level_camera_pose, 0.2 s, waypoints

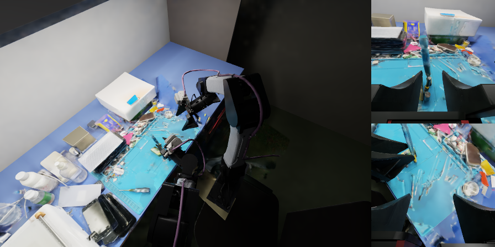R -24 618 424, -83 47 -29, -33 0 94, 86. L -111 637 322, -75 -9 65, 66 -10 74, 40. Camera 703, 0 83 55, 100 0 0
R494654356417547471467500594086 L472659331425491565566490574040

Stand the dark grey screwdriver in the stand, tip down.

R494654356417547471467500594087 L475658324425493565566494575040
